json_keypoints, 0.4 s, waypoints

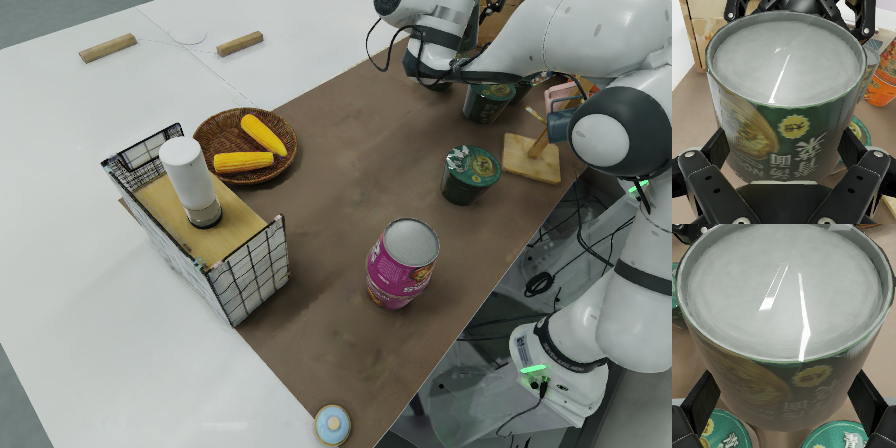R 661 -56 269, -4 73 -68, 99 -6 -12, 88. L 660 19 268, 0 -87 -49, -98 -10 17, 88. Camera 250 923 755, 34 -44 -83, -72 -69 7
{"right": {"points": [666.8, -143.4, 351.4, 607.9, -53.1, 276.0, 714.9, -59.0, 262.6]}, "left": {"points": [659.6, 123.8, 327.6, 607.1, 14.0, 277.6, 713.0, 24.8, 259.3]}}

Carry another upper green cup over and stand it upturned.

{"right": {"points": [640.0, -50.0, 332.2, 561.3, 55.1, 323.7, 644.5, 56.3, 254.8]}, "left": {"points": [595.1, 227.2, 314.8, 559.4, 101.1, 326.5, 641.2, 117.9, 258.0]}}
